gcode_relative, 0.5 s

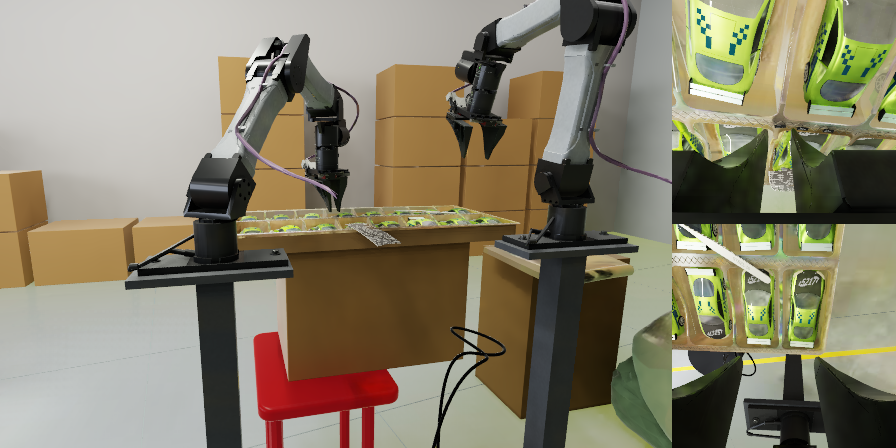R 276 -285 170, 33 5 -94, 0 -100 -5, 61. L 349 51 40, 2 -2 -100, 17 -99 2, 19. Camera -625 269 181, 96 -22 -18, -23 -97 0

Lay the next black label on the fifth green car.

T1 G91 G1 X0.0 Y0.0 Z0.0 A0.0 B0.0 C0.0 S60.6
T2 G91 G1 X-1.9 Y1.7 Z-11.2 A0.7 B1.1 C0.0 S19.6
